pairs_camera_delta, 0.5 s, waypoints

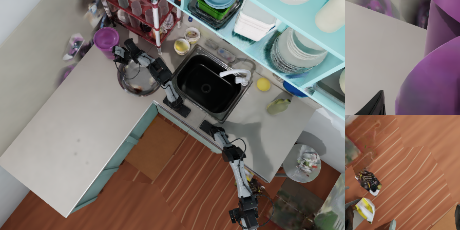R 394 580 1382, 11 62 78, -98 21 -3, 98. L -384 -382 1641, -89 6 45, 3 -98 19, 36. Camera 1656, 0 -18 -98

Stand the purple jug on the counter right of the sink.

R: position x=+0 y=+0 z=+0 rotation rx=+0.0 ry=+0.0 rz=-0.1 | L: position x=+1 y=+1 z=+0 rotation rx=-0.4 ry=-0.2 rz=+0.0 grip=-36
